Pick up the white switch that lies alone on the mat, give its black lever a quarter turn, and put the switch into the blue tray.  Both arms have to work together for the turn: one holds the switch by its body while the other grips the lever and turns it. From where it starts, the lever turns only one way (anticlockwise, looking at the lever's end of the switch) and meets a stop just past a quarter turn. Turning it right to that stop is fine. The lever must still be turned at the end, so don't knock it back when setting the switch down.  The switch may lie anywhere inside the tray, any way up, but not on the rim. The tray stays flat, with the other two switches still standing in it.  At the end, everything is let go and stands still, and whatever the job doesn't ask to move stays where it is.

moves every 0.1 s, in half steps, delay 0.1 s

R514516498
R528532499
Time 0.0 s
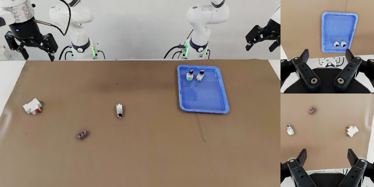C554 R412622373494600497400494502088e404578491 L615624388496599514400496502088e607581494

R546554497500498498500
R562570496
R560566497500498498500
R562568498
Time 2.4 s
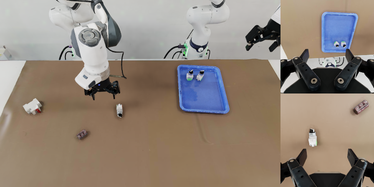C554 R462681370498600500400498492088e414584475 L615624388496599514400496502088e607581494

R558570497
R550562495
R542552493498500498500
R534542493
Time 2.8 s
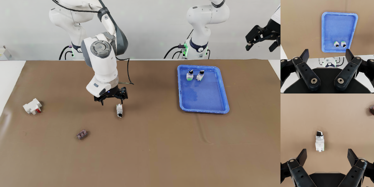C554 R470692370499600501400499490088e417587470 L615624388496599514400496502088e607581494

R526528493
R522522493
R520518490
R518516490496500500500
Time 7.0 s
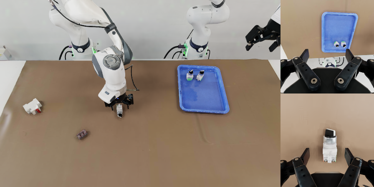C554 R476714377501600500401501489078e421590465 L615624388496599514400496502088e607581494

R494512510
R494508510
R494506510
R494504510500500500460
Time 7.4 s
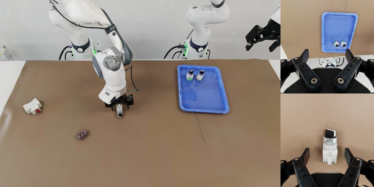C554 R476715377501600500401501489078e421591464 L615624388496599514400496502088e607581494

R494504510500500502460
R494504510500500502460
R496502508500500500460
R496498504500500500460
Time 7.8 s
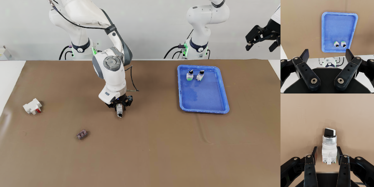C554 R476716378500600500401500489040e421591464 L615624388496599514400496502088e607581494

R498496502500500500465
R498494502500500500470
R498494502500500500470
R498494502500500500470
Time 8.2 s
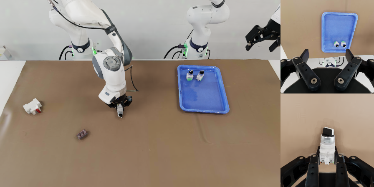C554 R476717378500600500401500489030e421591464 L615624388496599514400496502088e607581494

R498494502
R498494502
R500496504
R500496504
R500498504
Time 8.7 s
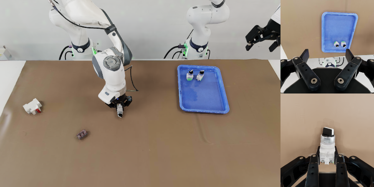C554 R475716378500600500401500489030e421590465 L615624388496599514400496502088e607581494

hold
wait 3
R502492500500494494490 L482504504500502504500
R504482500500486490490 L466508505498506506500
R504468502500474484490 L438514510496510512491
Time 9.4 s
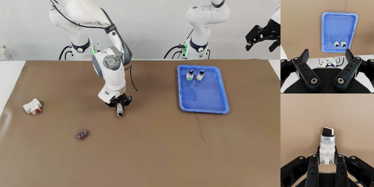C554 R475716378500600500401500488030e420590465 L615624388496599514400495502088e607581494

R504456502499466478490 L416522516494514516491
R502448502499460474490 L403524524492518518485
R502446504497458474490 L399524530492520518493
R502456504497466478490 L419518532492516514494
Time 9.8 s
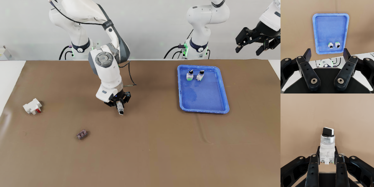C554 R476710378510599501404510473030e418588468 L603627388490599513401488508076e606581495

R506460508495466478490 L421518532490516516493
R510460510495464478490 L419520532490516518494
R512468510494468480490 L431518528490514516494
R514466510494466480490 L425520530490514514493
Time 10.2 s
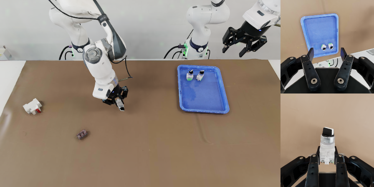C554 R476704379520598502412519457030e415585472 L591630390483598511403482516067e605580500

R516464514493464478490 L417520530490516516493
R516470514492468480490 L427518528490514514493
R518468520493468478490 L423520528490514516493
R521466525491466478490 L419520528488516516494
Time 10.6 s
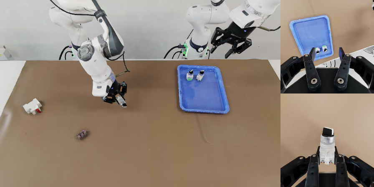C554 R478699380530596502422526443030e413583475 L580632392477597509406476523060e604580504

R519470522492470480490 L431516526490514514494
R519468524490468480490 L425518530488514514493
R521466529489466478490 L419518530488514516493
R519470524490470480490 L429516528488512516493
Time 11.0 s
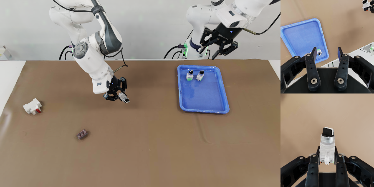C554 R481695383539592503434530431030e412582478 L569635394472596507409471530051e603579508

R519466526488468480490 L425518528488514516492
R523464529487466478490 L421518530486514516494
R521468525486470480490 L433516526488514514494
R521466527485470478490 L427518528488514514493
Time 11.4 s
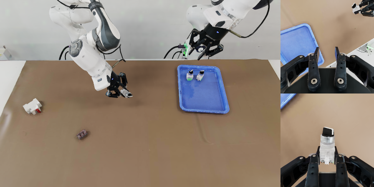C554 R484691386547588504448531420030e412581482 L557638396465594504414466537041e603579511

R523464527485468476490 L423518528486514516493
R519466524486472480490 L433514524488512514493
R521464525485472478490 L427516528486512514493
R523462527481470476490 L423516528486514516494
